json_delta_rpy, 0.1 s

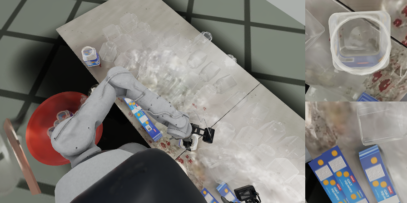R 349 -309 229, 24 52 -82, 91 -41 0, 120. L 390 -26 155, 26 -39 -88, -84 -55 0, 119. Camera 169 42 997, 21 26 -94, 77 -64 0

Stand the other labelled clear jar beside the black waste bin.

{"left": {"position": {"x": -0.7, "y": -0.7, "z": -9.3}, "rotation": {"roll": 0.1, "pitch": 0.2, "yaw": 0.0}, "grip": 1.00}}
